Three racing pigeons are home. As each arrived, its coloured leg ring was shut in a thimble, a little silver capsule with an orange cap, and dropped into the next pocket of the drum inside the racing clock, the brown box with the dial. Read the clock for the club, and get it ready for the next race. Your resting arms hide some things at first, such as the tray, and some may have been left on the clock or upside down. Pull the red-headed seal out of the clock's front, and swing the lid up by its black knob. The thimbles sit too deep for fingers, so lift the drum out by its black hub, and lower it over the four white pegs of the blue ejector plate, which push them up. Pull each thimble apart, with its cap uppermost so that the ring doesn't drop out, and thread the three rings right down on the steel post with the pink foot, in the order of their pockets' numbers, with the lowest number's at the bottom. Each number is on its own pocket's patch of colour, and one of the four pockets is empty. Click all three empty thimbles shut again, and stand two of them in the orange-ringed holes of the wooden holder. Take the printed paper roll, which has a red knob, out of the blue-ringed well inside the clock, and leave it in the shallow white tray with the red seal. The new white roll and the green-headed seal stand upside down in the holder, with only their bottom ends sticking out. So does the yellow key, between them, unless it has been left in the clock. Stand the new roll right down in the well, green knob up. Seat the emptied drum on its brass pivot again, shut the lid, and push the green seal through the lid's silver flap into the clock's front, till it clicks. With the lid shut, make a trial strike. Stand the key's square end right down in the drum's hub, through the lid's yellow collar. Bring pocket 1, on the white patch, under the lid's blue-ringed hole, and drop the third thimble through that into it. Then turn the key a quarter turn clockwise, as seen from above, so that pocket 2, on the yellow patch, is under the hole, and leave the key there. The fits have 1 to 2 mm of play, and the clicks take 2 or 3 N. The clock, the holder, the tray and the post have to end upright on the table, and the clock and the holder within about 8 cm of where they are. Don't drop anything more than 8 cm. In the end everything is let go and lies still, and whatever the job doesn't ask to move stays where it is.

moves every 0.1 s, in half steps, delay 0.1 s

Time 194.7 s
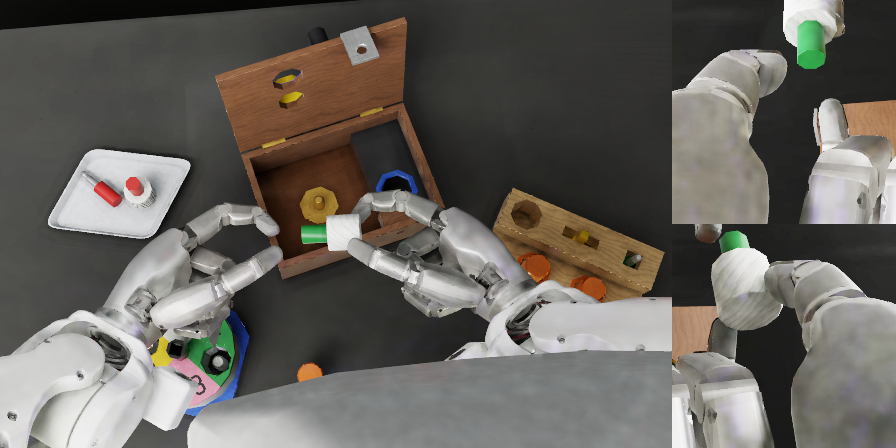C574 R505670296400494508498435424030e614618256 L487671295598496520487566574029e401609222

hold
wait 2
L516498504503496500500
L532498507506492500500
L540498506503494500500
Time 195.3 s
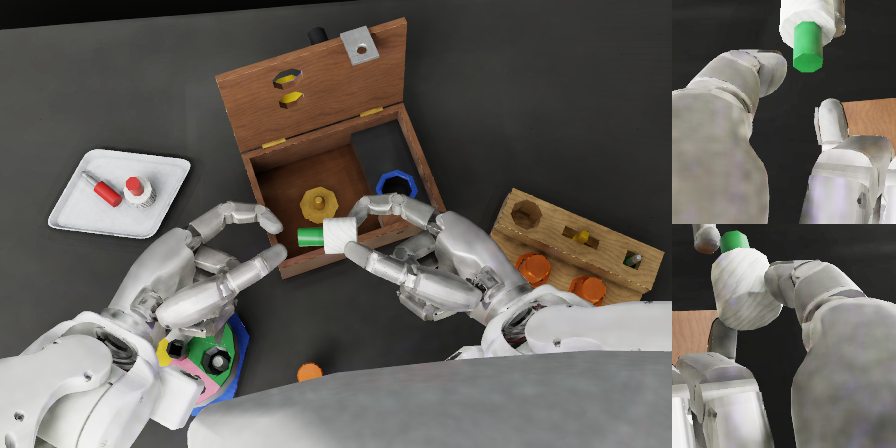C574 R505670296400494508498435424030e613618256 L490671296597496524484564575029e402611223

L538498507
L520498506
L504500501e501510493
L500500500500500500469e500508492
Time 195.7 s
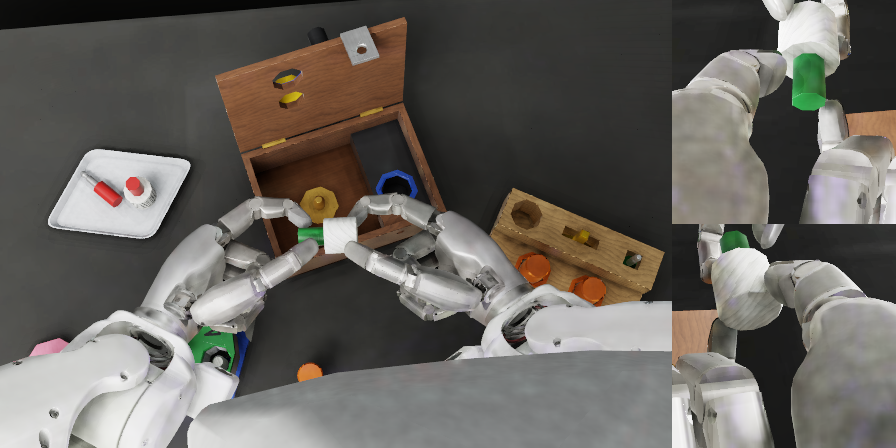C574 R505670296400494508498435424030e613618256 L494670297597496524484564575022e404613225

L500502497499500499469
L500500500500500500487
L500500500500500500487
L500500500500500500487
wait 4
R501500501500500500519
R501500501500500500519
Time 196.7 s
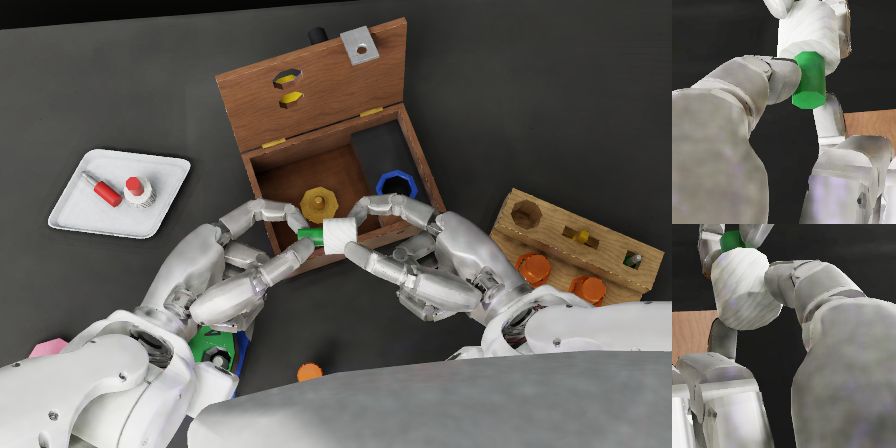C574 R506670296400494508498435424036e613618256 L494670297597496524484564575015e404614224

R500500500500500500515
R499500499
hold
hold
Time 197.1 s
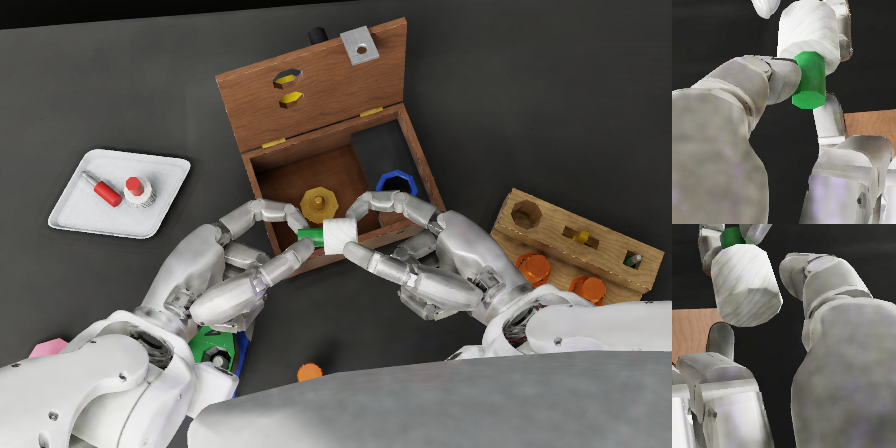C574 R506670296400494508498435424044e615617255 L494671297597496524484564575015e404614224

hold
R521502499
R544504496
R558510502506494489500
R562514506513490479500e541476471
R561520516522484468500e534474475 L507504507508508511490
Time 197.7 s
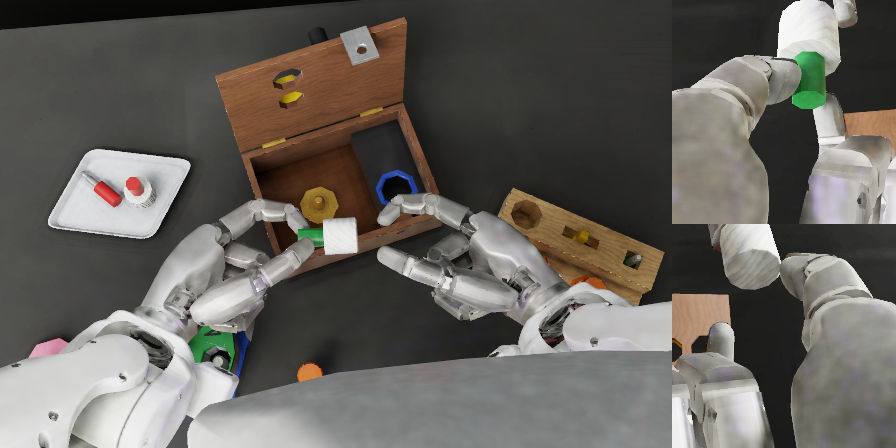C574 R516672297400501503496439420044e619613253 L494671297597496524484564575015e405614225

R556534518527480456500 L515508513518518524490e507502513
R552526525529480455500 L522508520527526533490e512498524
R552526525529478455500 L525512523531530540490
R551526523529478455500 L528508526533532543490
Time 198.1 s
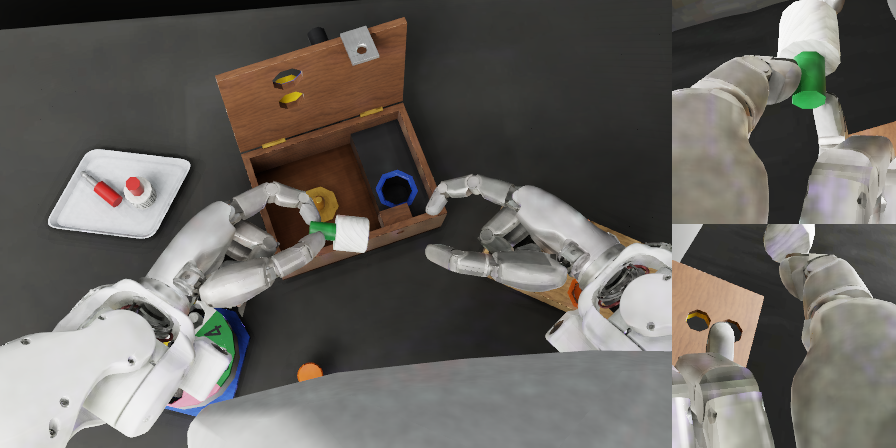C574 R528679300407536491493460409044e624606252 L498673300598518508485544588015e407612230

R549526525529478455500 L528508526533532543490
R549526525530478456500 L529508527533532543490
R549526525530478456500 L529508527532532544490
R548524523529478455505 L529508524532532544490
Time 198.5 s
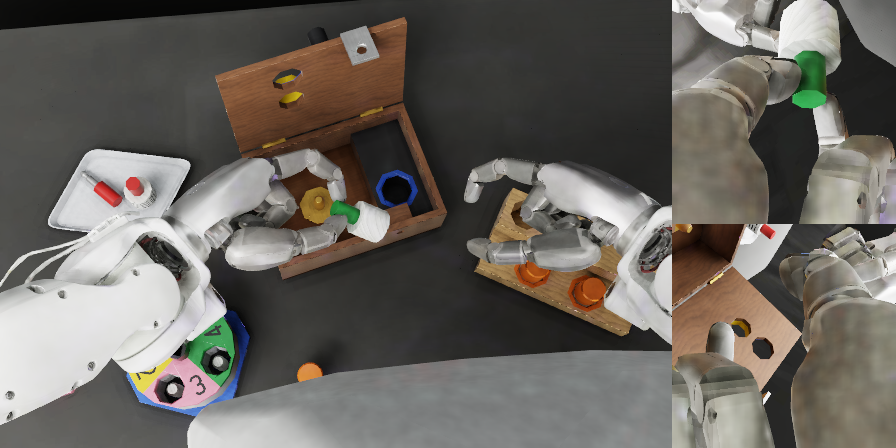C574 R541686306430571489501485401045e624599254 L505676307584554492500514599015e413607242

R546524522527480456505 L529508524533534543490
R538520519523484466500 L529508524533534543490
R530516516519486473500 L531508526533532543490
R515508507509492486500 L531508526532532544490
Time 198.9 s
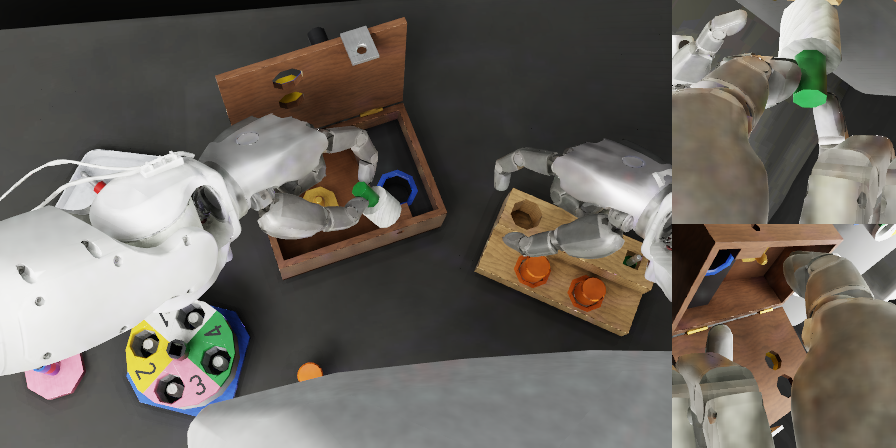C574 R548690309450586494511499401048e624596255 L510678311562578491521494598015e420601251

L529508524532532544490
L531514526533532543490
L531520526533534543490
L531534523524526533490
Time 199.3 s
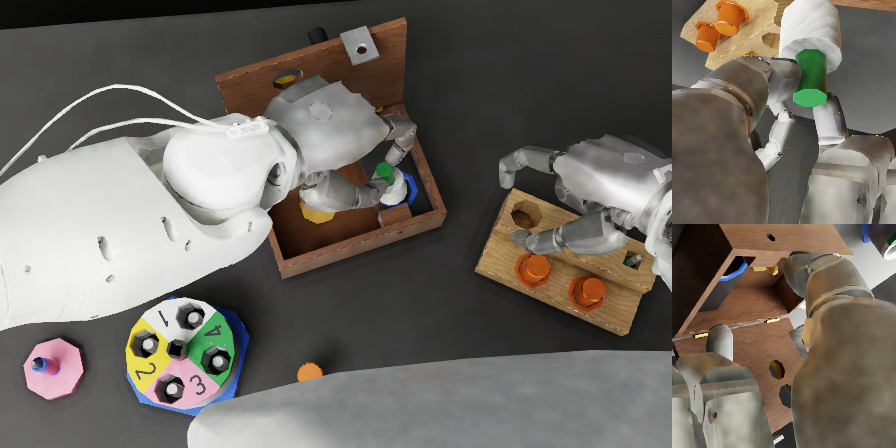C574 R548690309451587494512500401048e624595255 L516682317531595502549483586015e432596259

L527548521517518523490
L517556514510510513490
L511552511504504504490
L504556510
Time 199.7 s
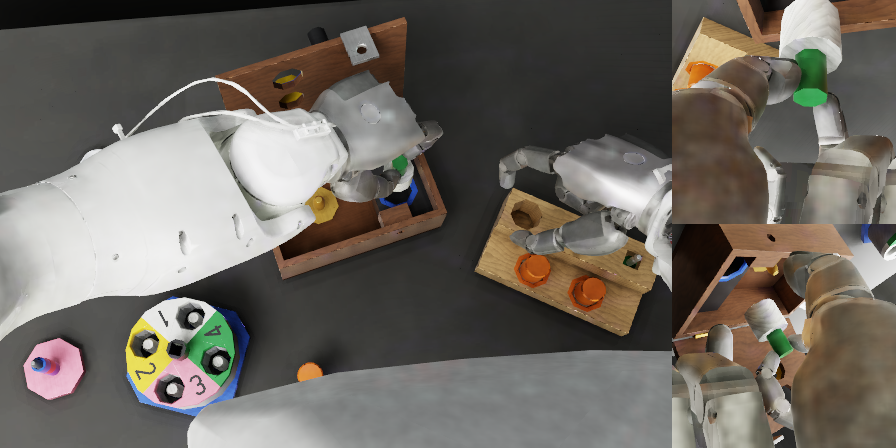C574 R548690309451587494512500401048e624595255 L519692322521598508557482580015e442600263

L501560510
L503536503
L506508497
hold
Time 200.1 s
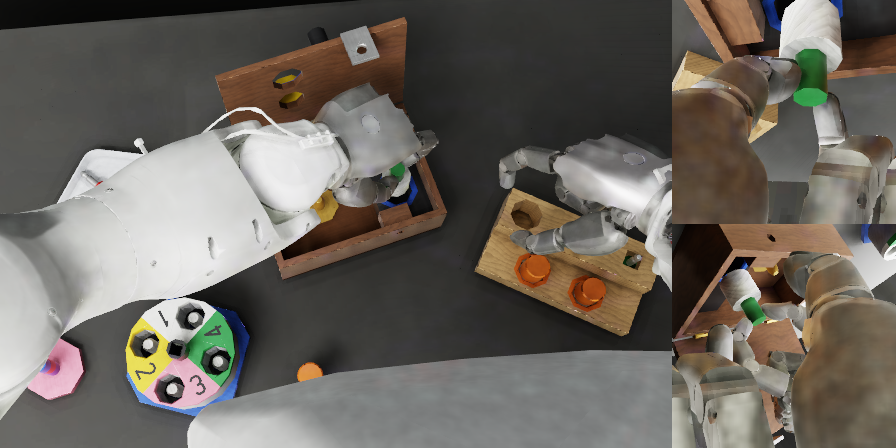C574 R548690309451587494512500401048e624595255 L519700323520598508558482580015e447606263

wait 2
L503506497497500503490
L506514494493500507490
L506510494494500503490
L503502497
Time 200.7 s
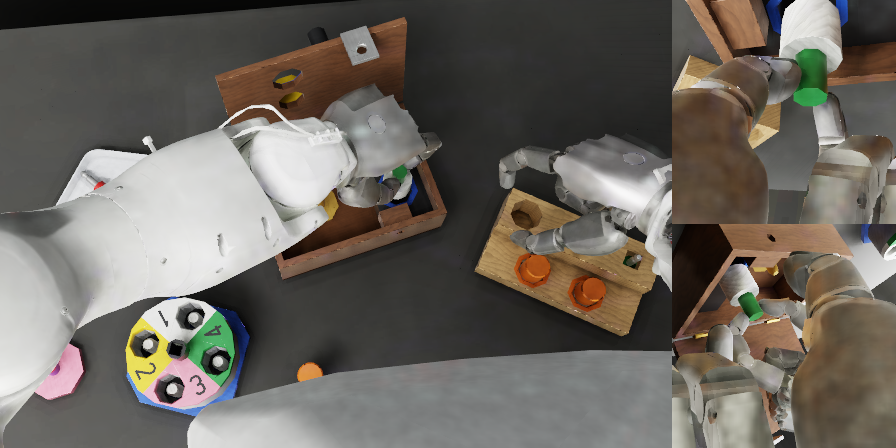C574 R548690309451587494512500401048e624595255 L520702322518598505558486580015e448606263

hold
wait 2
L499500499
L499506499
L500510500
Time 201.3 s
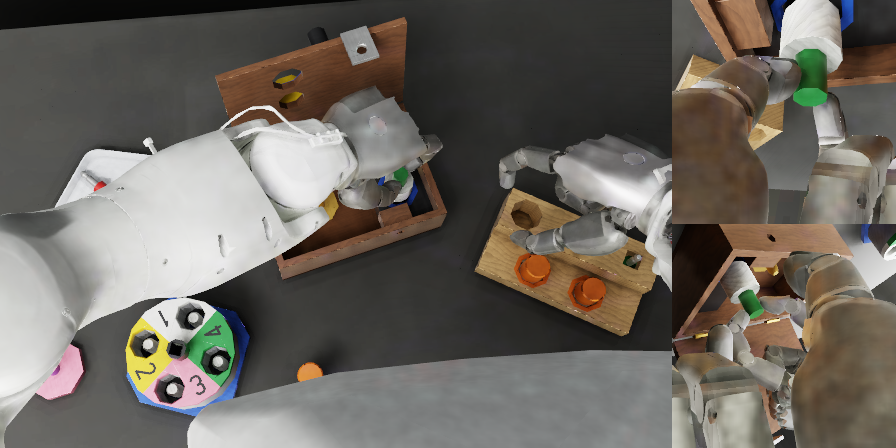C574 R548690309451587494512500401048e624595255 L520702322518598505558485580015e448607263

L501510499
L501506499
L500506500
L500506500
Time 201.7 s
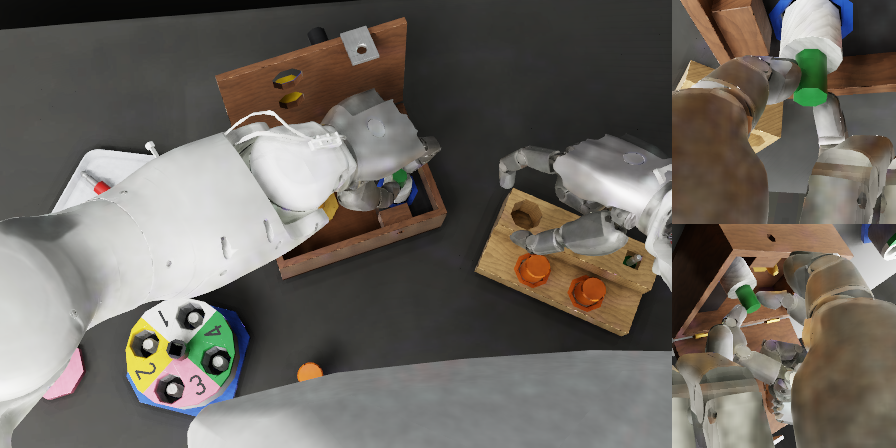C574 R548690309451587494512500401048e624595255 L520704322519598505558485580015e449608263

L500504500
L500504500
L500512500
L500520500
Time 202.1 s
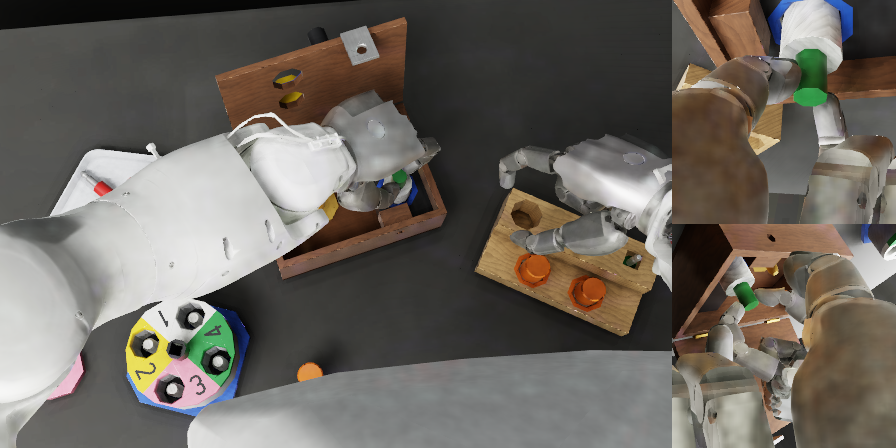C574 R548690309451587494512500401048e624595255 L520705322519598505558485580015e450609263

L501522499
L501522499
L500512500499502501514
L500502500499502501512
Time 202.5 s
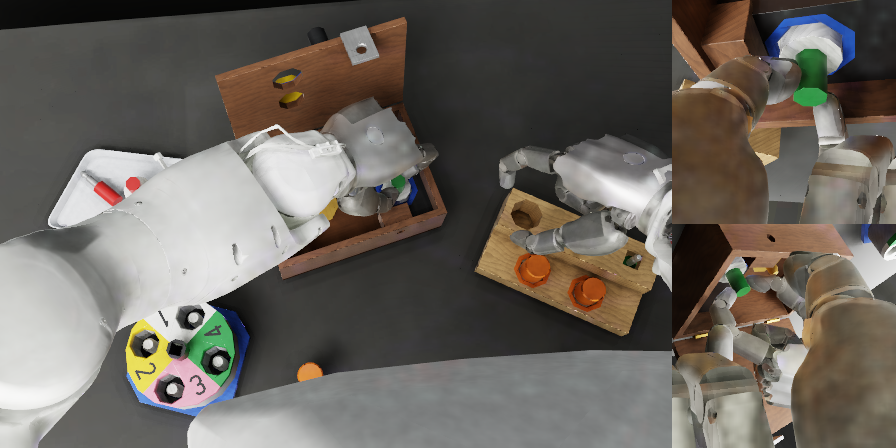C574 R548690309451587494512500401048e624595255 L520709322518598504558486580015e452612262

L500500500500500500509e494506497
Le494506497
hold
hold
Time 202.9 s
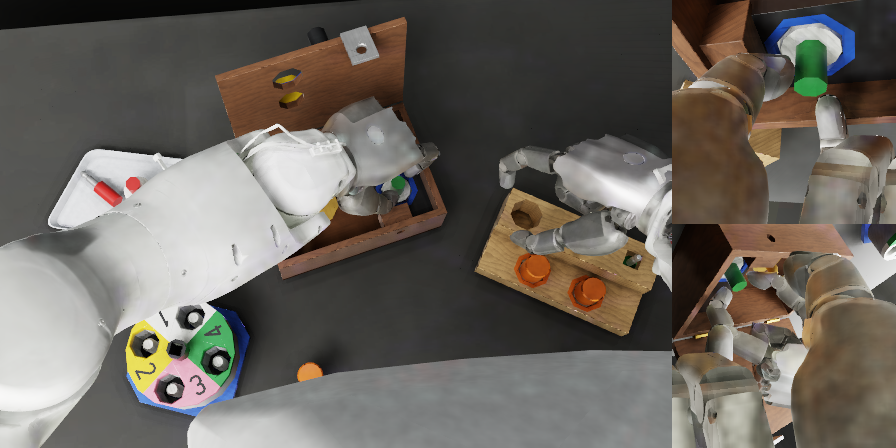C574 R548690309451587494512500401048e624595255 L520709322518598504558486580021e451612262

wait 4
L500486500
L500472500
L499458501
L499450501
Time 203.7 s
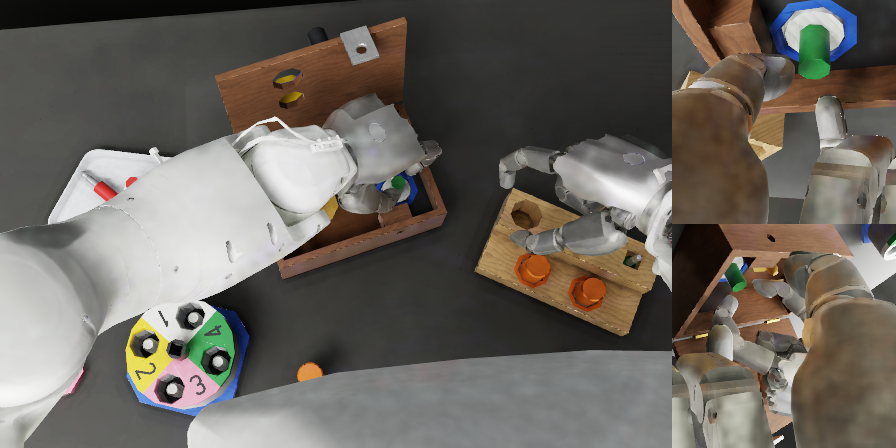C574 R548690309451587494512500401048e624595255 L520704322518598504559486580021e449608263

L494452503501496501500
L494458500
L482438490496486504500
L469416480493476507500
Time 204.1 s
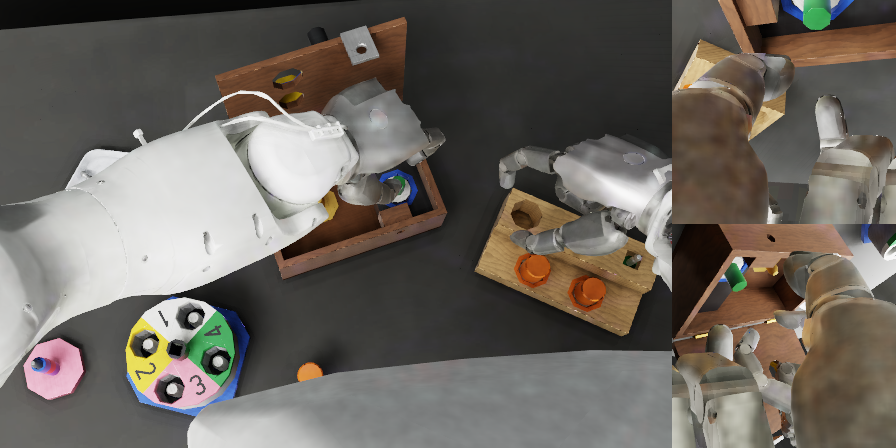C574 R548690309451587494512500401048e624595255 L518692320516599503554488583021e441600262

L441442463494466508500
L420476444491458511500
L407492434489454511505
L405496431490452513505
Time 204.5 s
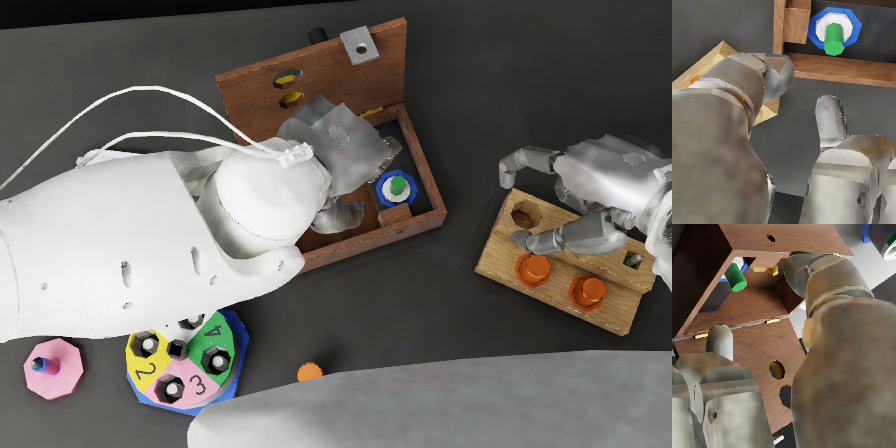C574 R548690309451587494512500401048e624595255 L503684308508600500528497596023e430587259

L405498428489452514500
L405498428487452513500
L407494434491452514505
L380486441496448521505e641364518
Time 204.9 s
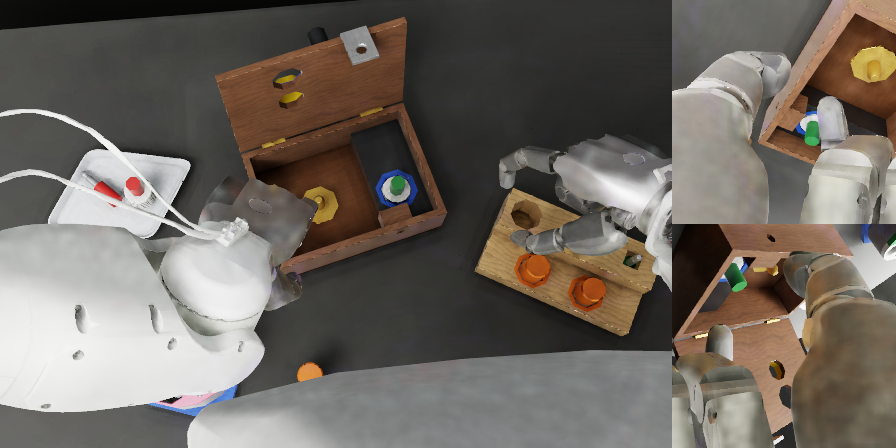C574 R548690309451587494512500401048e624595255 L481685289499599490487510599028e436569259

L390490439494452520500e582428498
L412496435491456514500
L434526447491462511500
L451554461491470508500e532542524
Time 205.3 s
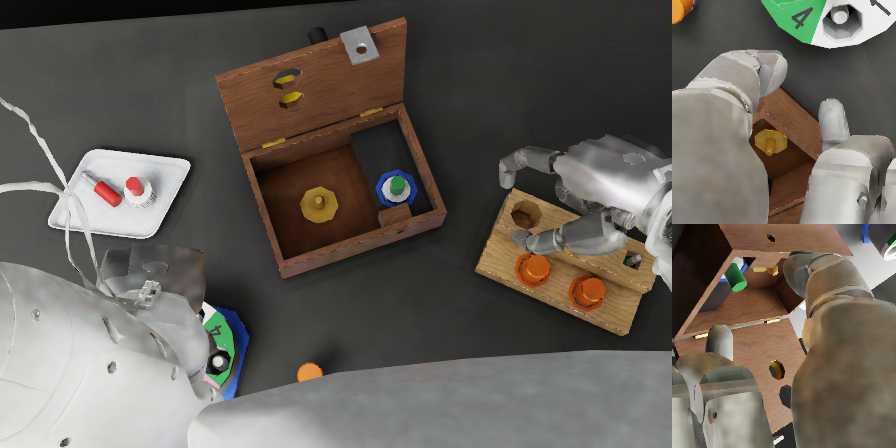C574 R548690309451587494512500401048e624595255 L463688277493598482455513588029e450561262

L472558474494480506500
L487554487497488503500
L493530493499494501500
L499508496e521504504
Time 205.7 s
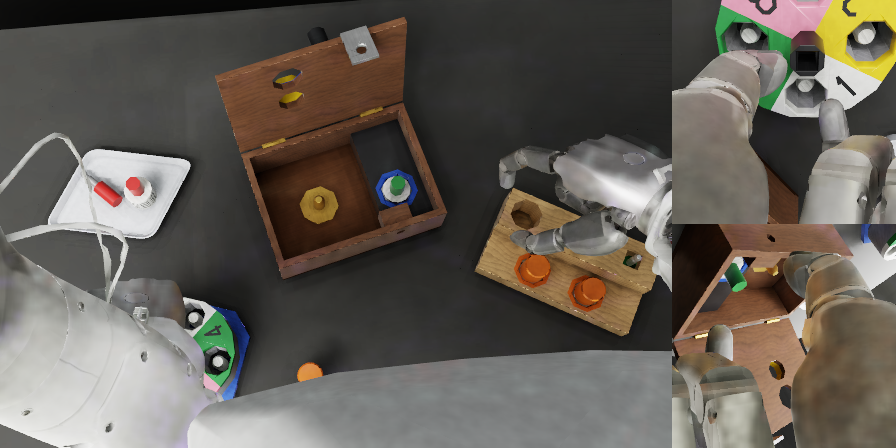C574 R548690309451587494512500401048e624595255 L459697274493598479448514584029e453567265

Le521498502
hold
hold
hold
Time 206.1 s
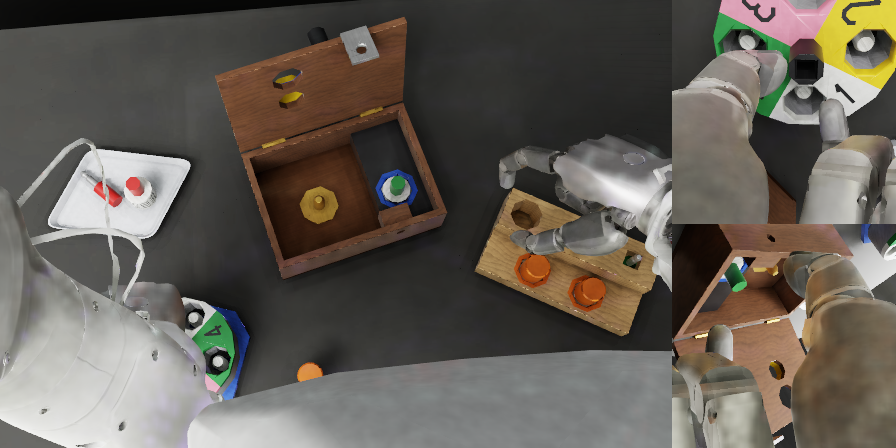C574 R548690309451587494512500401048e624595255 L460697274492598479448514584029e455569265

L500514503
L500528503499498501500
L501528499
L500522497e528520506
L499524499e531520506
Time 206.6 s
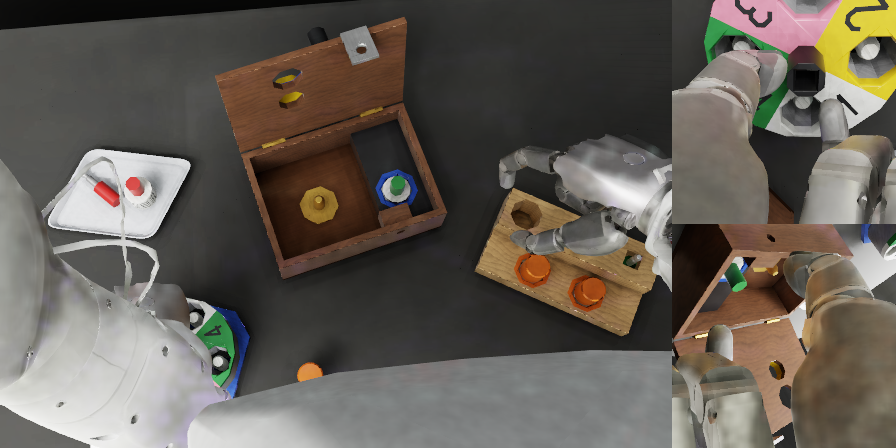C574 R548690309451587494512500401048e624595255 L459702275492597479447514583029e457573267

L503526500
L501516499
L500504497
L499500499500500500469
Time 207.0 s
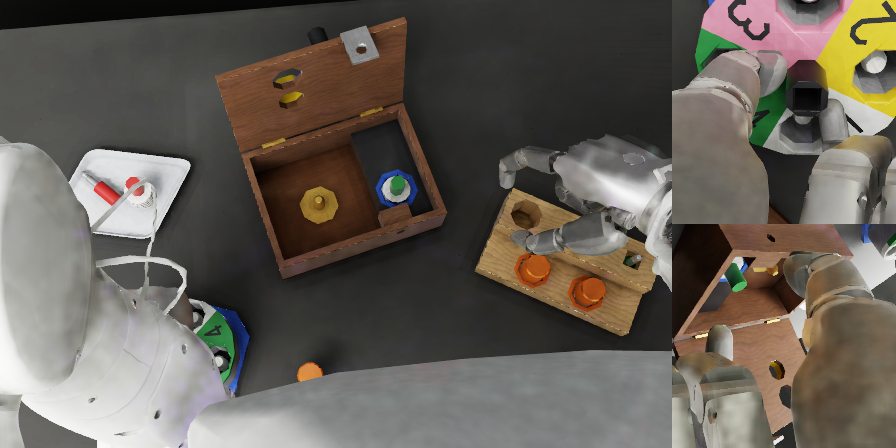C574 R548690309451587494512500401048e624595255 L460706275492597479447514584024e460576267

L500500500500500500469
L500500500500500500483
L500500500500500500483
L500500500500500500483
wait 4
L500480500
L500460500
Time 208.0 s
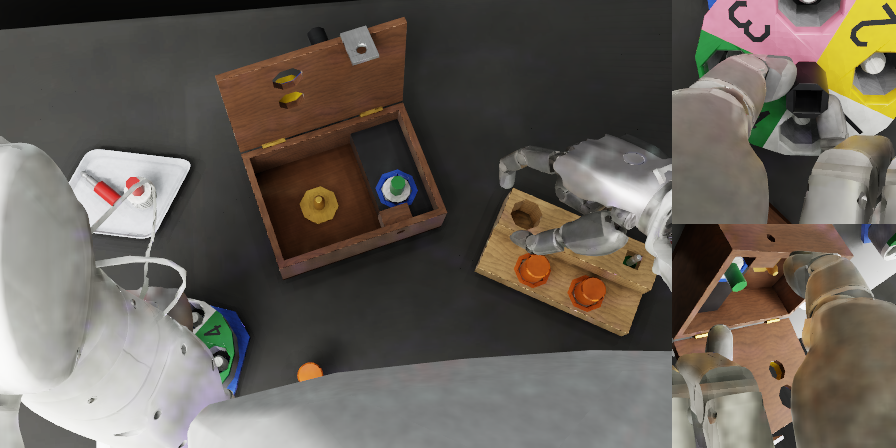C574 R548690309451587494512500401048e624595255 L460704274492597479447514584019e460574267

L500458503
L499460501
L501458501
L503458503500502500490e514456486
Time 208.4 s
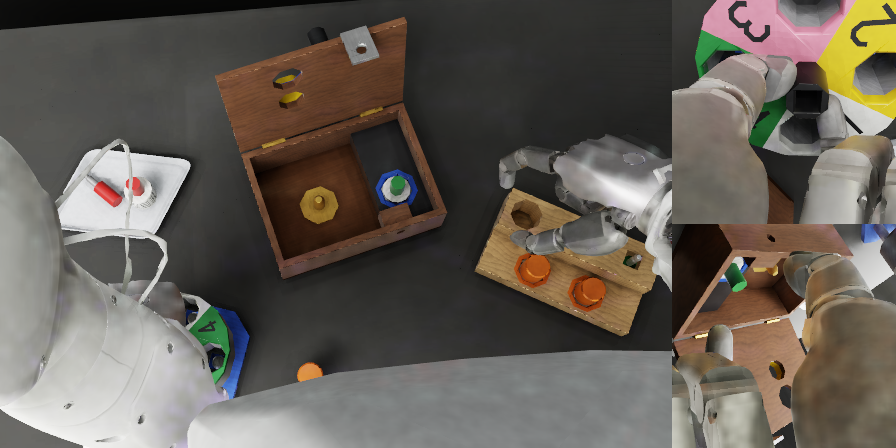C574 R548690309451587494512500401048e624595255 L460695275492597479447514584019e460565265

L507458513500510500490e521456485
L514458520500518500490
L525470531501532499490
L534482540501544499490
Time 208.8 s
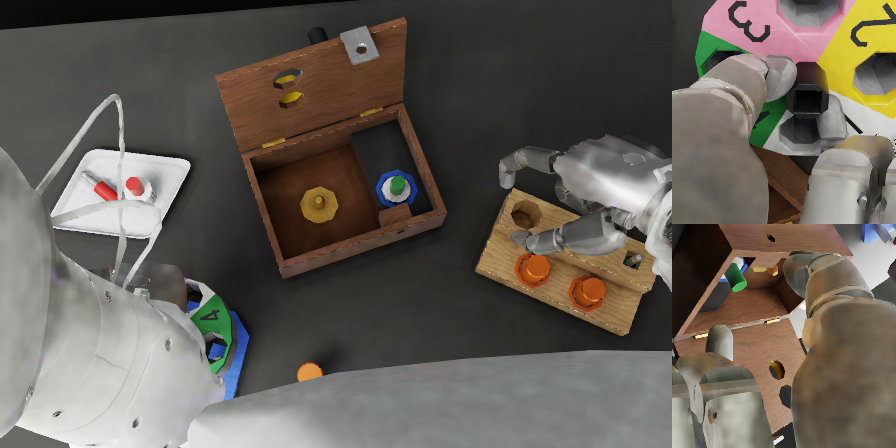C574 R548690309451587494512500401048e624595255 L463687279490597480460514591019e464557262

L539492548501554501490
L545498557500560503490e504502501
L546500556499562501490e487506504
L545500557500560500490
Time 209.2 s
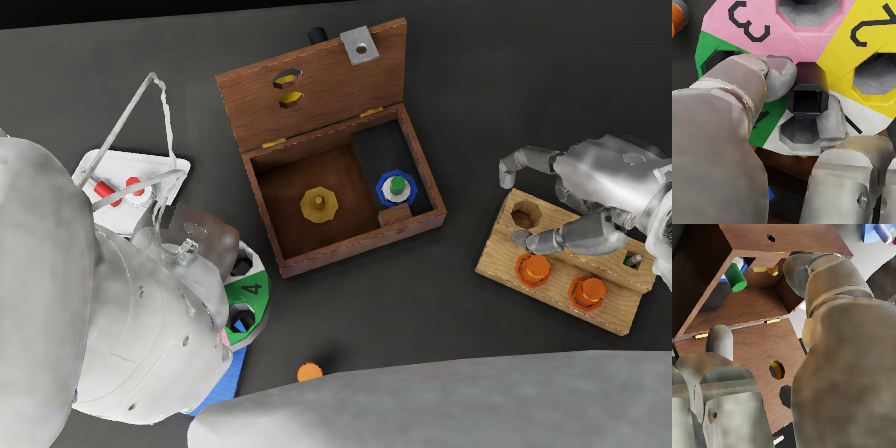C574 R548690309451587494512500401048e624595255 L474686292481597488510514599019e467556262

L546500556500562500490
L546502556500564500490e491518508
L546502556500562500490e477522511
L543500556500560500490
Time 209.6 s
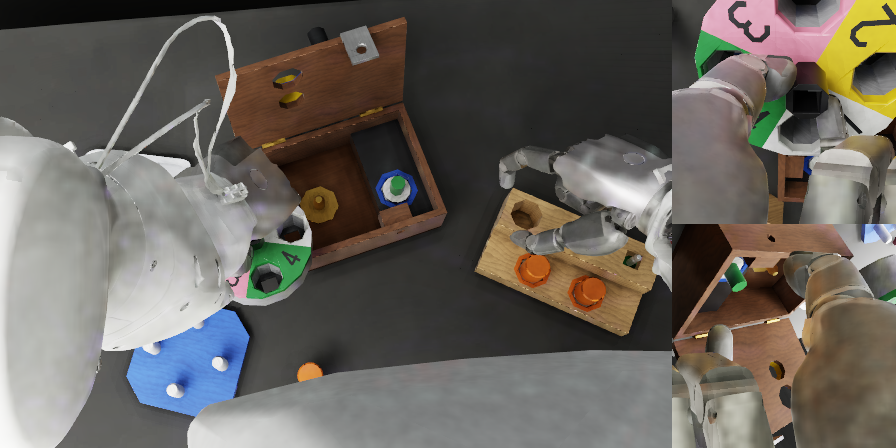C574 R548690309451587494512500401048e624595255 L484686305478597499555513583019e467561263

L546500556499562501490
L546502556499562501490e487540515
L536504543500550500490e473540512
L524504533499534499490
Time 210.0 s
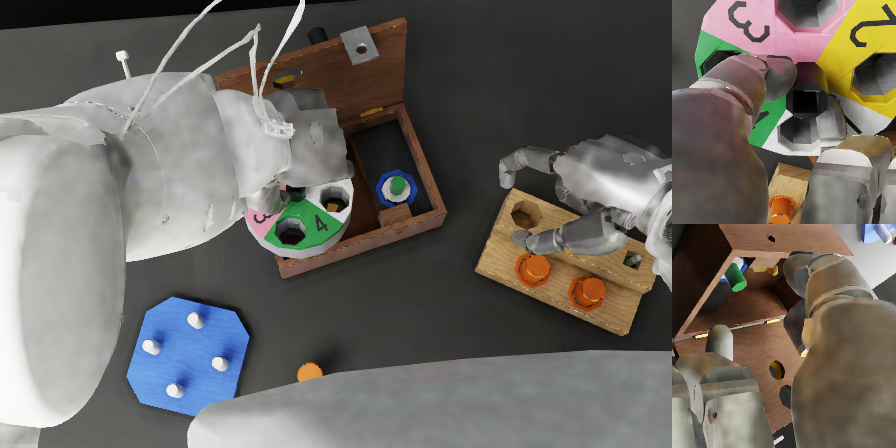C574 R548690309451587494512500401048e624595255 L493686316479597508583514553019e467568266

L522508526499528499490
L518512519500524500490
L510522510500514500490e473538507
L504530504e465540507
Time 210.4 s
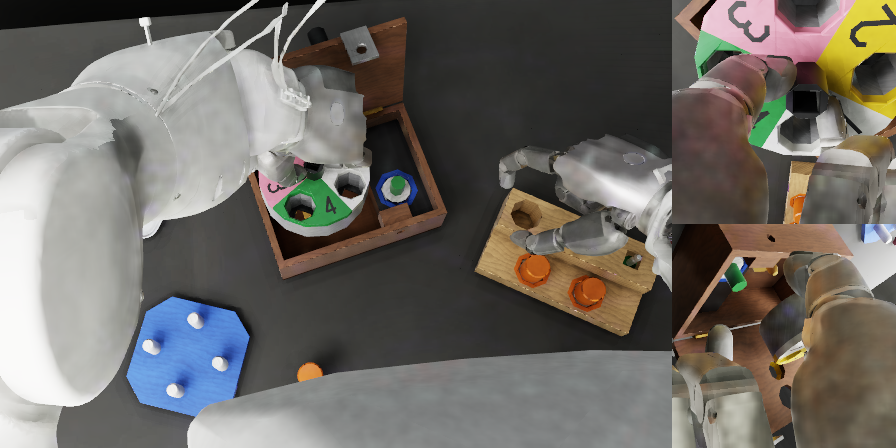C574 R548690309451587494512500401048e624595255 L497689320480597511590514541019e465574267

L497520503
L500506500
hold
hold
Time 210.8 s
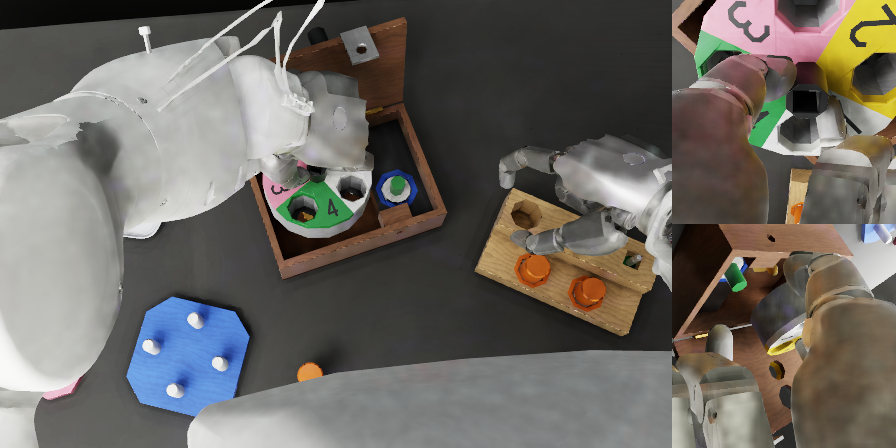C574 R548690309451587494512500401048e624595255 L496691320480597511590514541019e462578268

hold
L500504500
L500508500503500497490
L500522500
L499536499e473540501
L501536499e470544501
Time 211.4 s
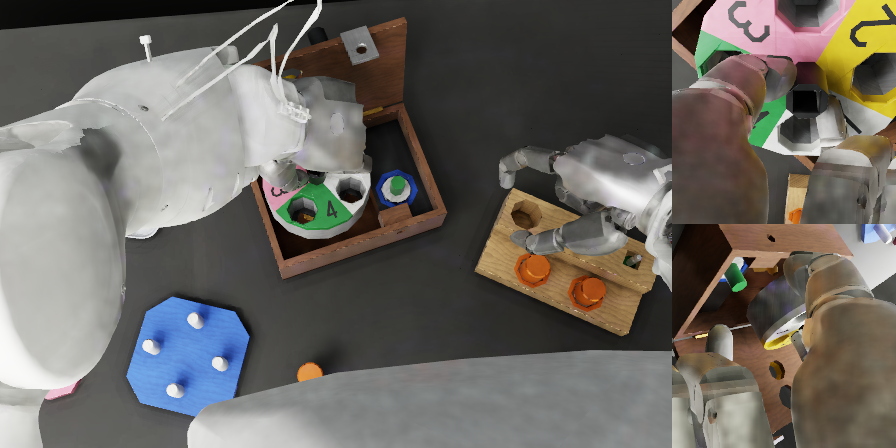C574 R548690309451587494512500401048e624595255 L497696320482598512591512541019e460582268

L497532500
L500524497
L501518499
L501518501e483526497
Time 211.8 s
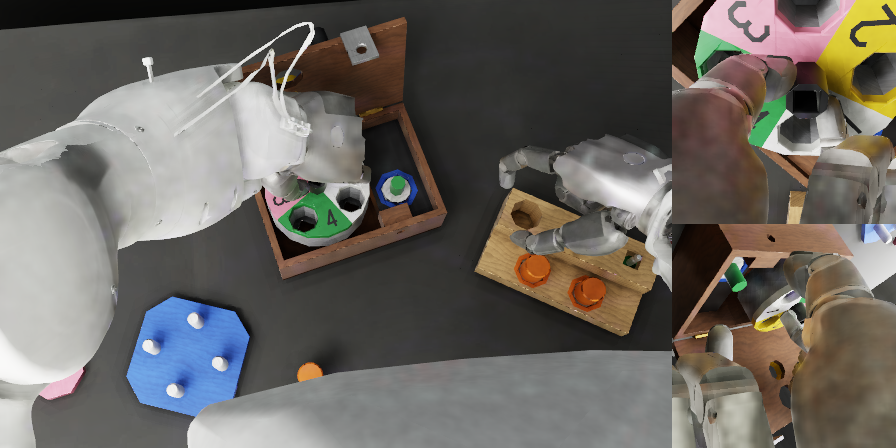C574 R548690309451587494512500401048e624595255 L496701320482598512590512541019e458588268

L501520499e480530497
L496524499
L500524500
L501514499499500501515
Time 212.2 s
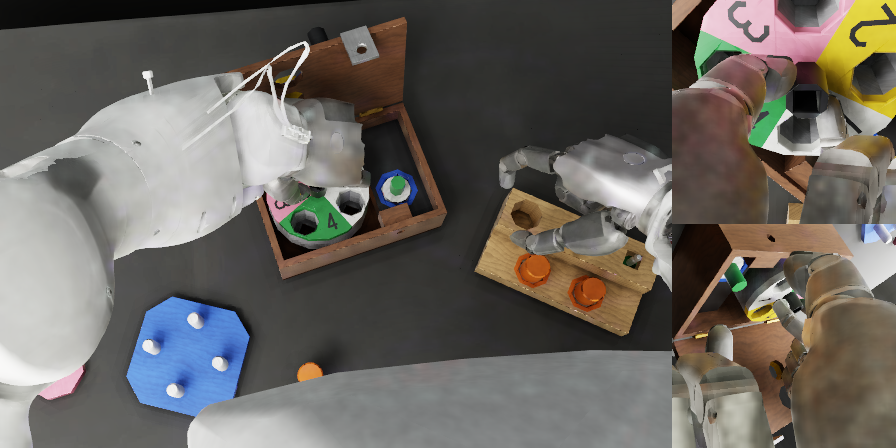C574 R548690309451587494512500401048e624595255 L496706320481598512590512541019e456593267

L501504499500500500515
L500500500500500500512
hold
hold
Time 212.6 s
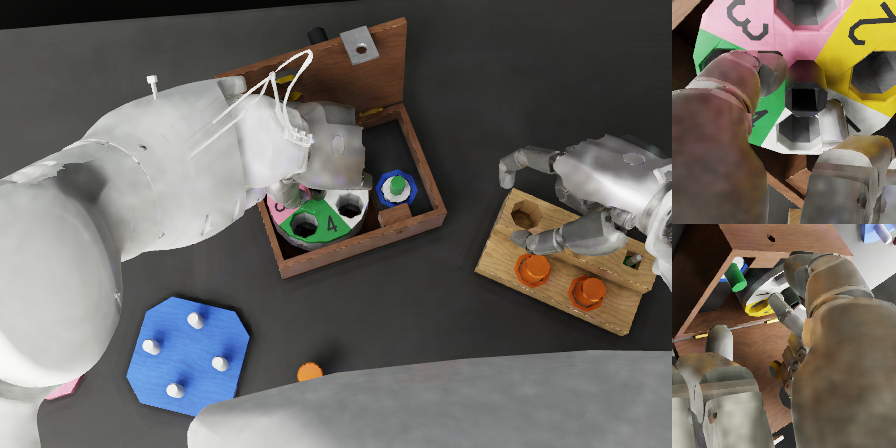C574 R548690309451587494512500401048e624595255 L496706320481598512590512541029e457593267

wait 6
L501486499
L501470499
L499456504
L499450504
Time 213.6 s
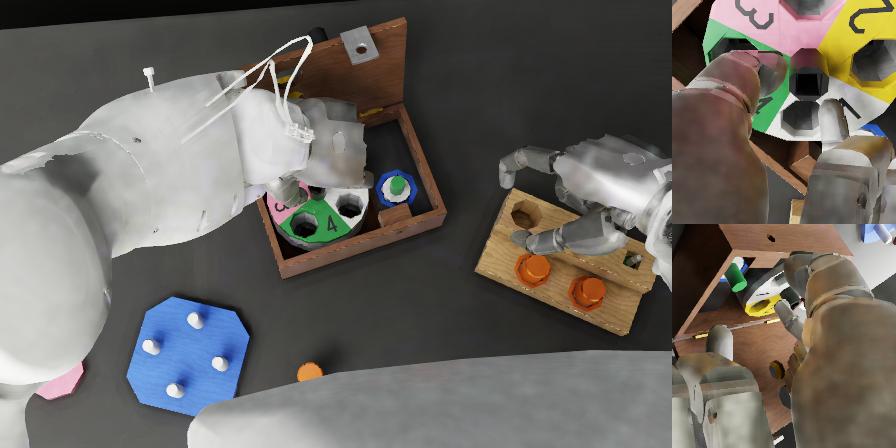C574 R548690309451587494512500401048e624595255 L496701320481598511590513541029e455589267

L499452504e469468497
L497456503501498499500e466474494
L490422504500492497500
L489386508499490496500
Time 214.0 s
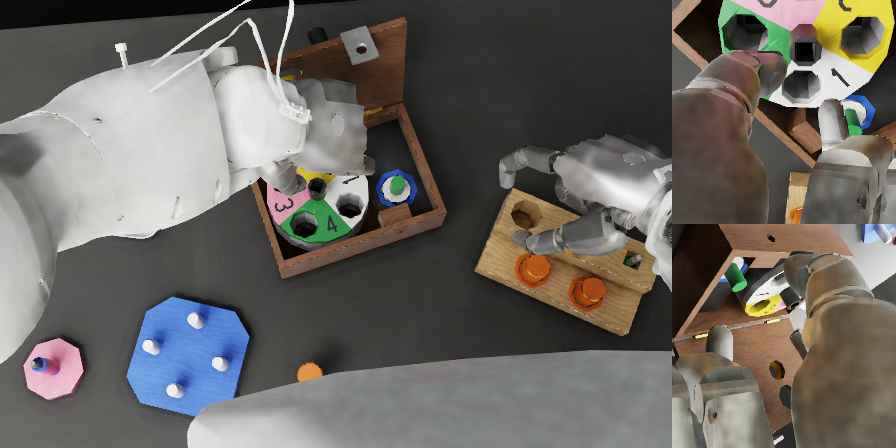C574 R548690309451587494512500401048e624595255 L496684320482598510589512544029e448577265

L484378515499482493500
L480384517497476489500
L469420522495462483513
L460458525493448479513
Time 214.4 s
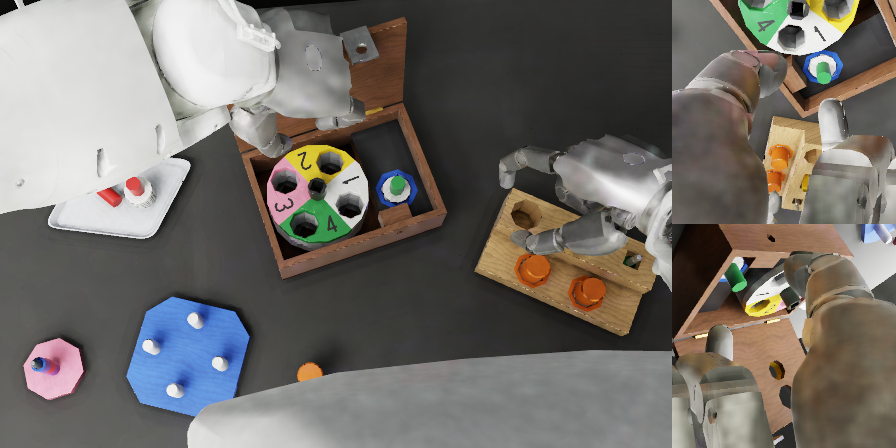C574 R548690309451587494512500401048e624595255 L491664324491600503576505564037e438567260

L459482524492444477516
L460492525492444477512
L460498525492446477515
L460500525492446474511
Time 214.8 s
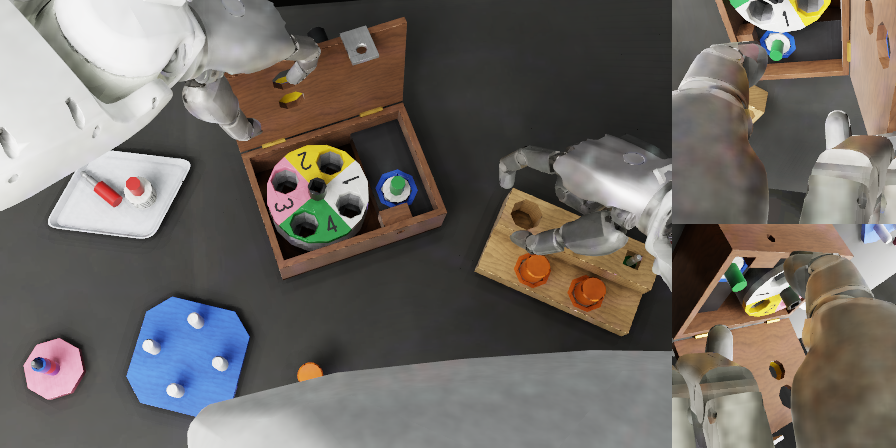C574 R548690309451587494512500401048e624595255 L482662329510599497543499590057e429569256

L463506522492448477512
L463512519493454482508
L473524515496468487500
L480534511497478491500
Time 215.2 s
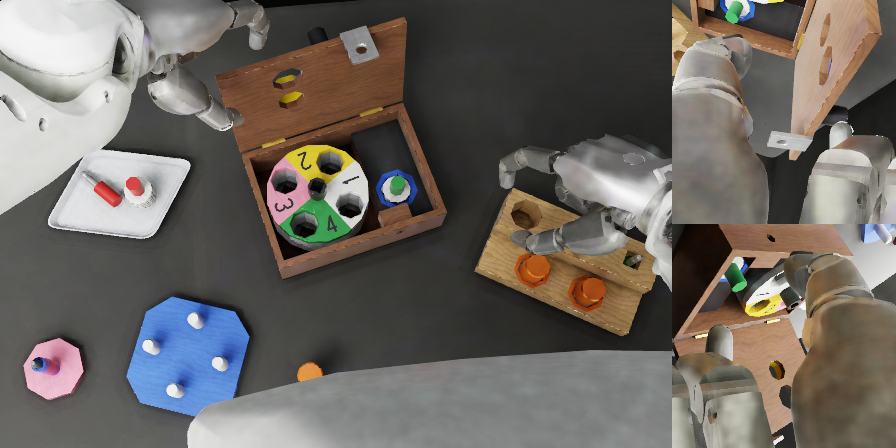C574 R548690309451587494512500401048e624595255 L476665333522597497516499599066e424573255

L489542506497488494500
L494546503
L500548500
L501548499
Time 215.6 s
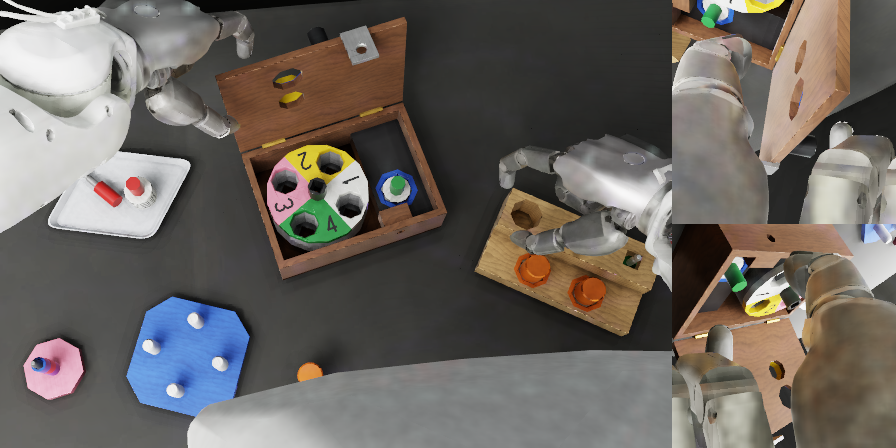C574 R548690309451587494512500401048e624595255 L474674334525597497511500599066e424579256

L501528499
L501506499
hold
hold
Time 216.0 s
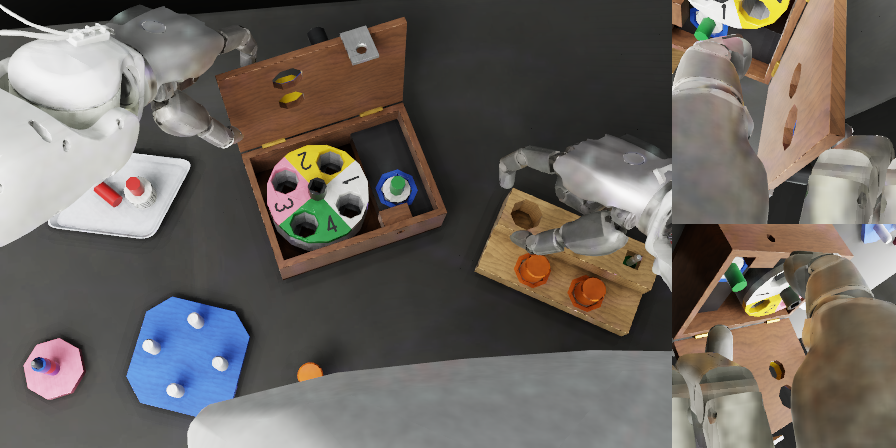C574 R548690309451587494512500401048e624595255 L475678333525597497511500599066e425581256

L503498489
L507496476
L509494469
L512492463501502501500
L509494466500504503500
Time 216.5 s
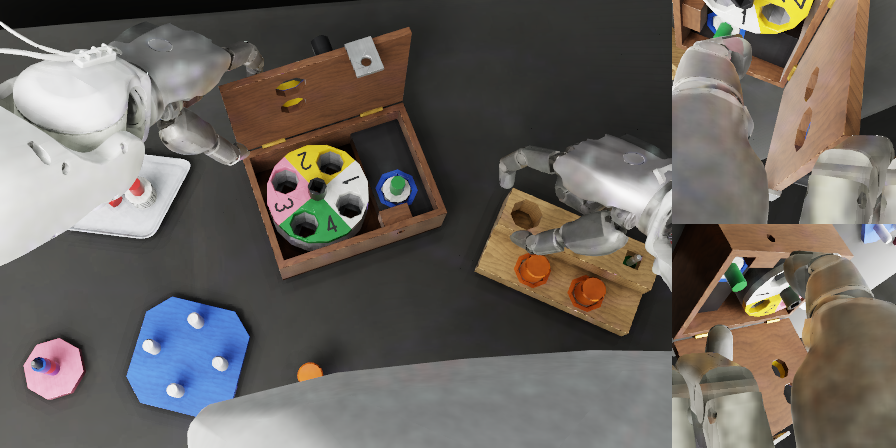C574 R548690309451587494512500401048e624595255 L477677327524597497512500599066e423579255

L507496473
L512500466501504501500
L513504459
L513508456501504501500
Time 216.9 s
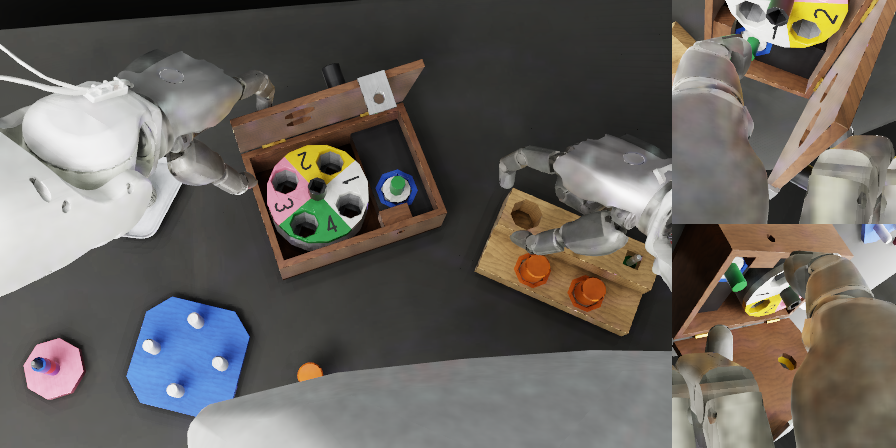C574 R548690309451587494512500401048e624595255 L480677318523597497515500599066e421577253

L513512456500506503500
L510512465
L507512473501502501500
L510518468501504501500
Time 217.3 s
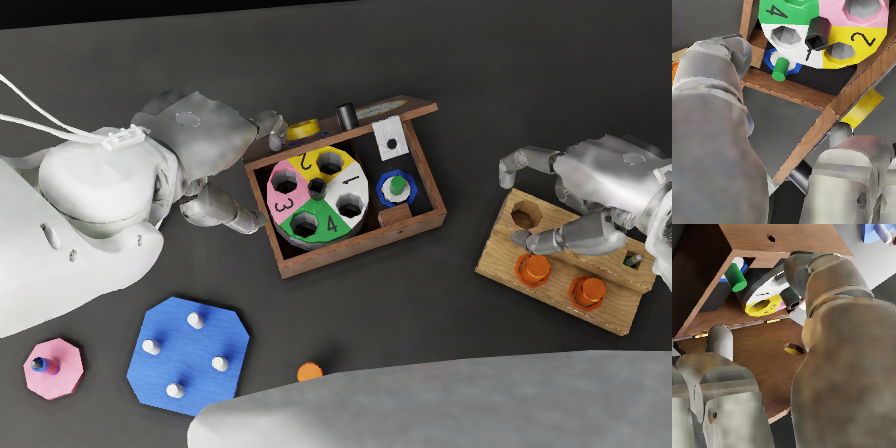C574 R548690309451587494512500401048e624595255 L482680310521598496518500598066e420577253

L513526462500504503500
L512526466
L509524472501504501500
L507528473
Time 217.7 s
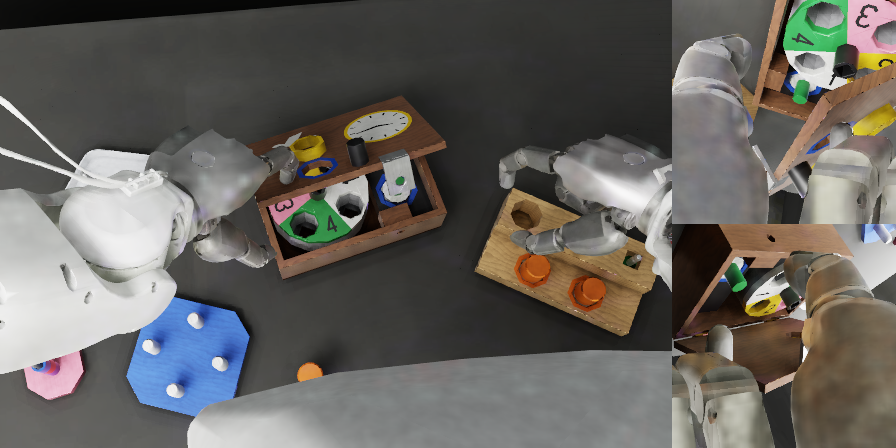C574 R548690309451587494512500401048e624595255 L484685304520598496520499598066e421578254

L509534472499504501500
L509536475500506503500
L509538477
L507534482499502501500
